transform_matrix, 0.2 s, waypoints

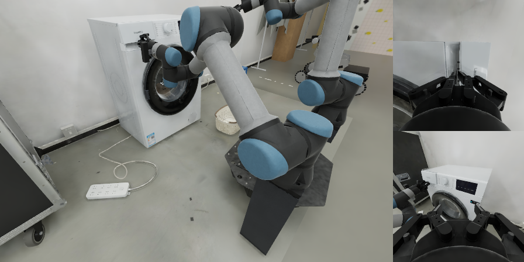R 694 -243 874, 79 46 -41, 50 -86 -1, 85. L 902 220 754, 100 1 8, -8 0 100, 8. Camera -64 766 948, 56 -57 -60, -71 -70 0
right matrix: 0.355 0.504 0.788 0.694 0.201 -0.864 0.461 -0.243 0.913 -0.005 -0.408 0.874; gripper: 0.085
left matrix: -0.005 -0.081 0.997 0.902 1.000 -0.003 0.005 0.220 0.002 0.997 0.081 0.754; gripper: 0.008

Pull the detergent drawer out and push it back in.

right matrix: 0.354 0.504 0.788 0.694 0.202 -0.864 0.461 -0.243 0.913 -0.004 -0.407 0.874
left matrix: -0.002 -0.086 0.996 0.911 1.000 0.000 0.002 0.220 0.000 0.996 0.086 0.755
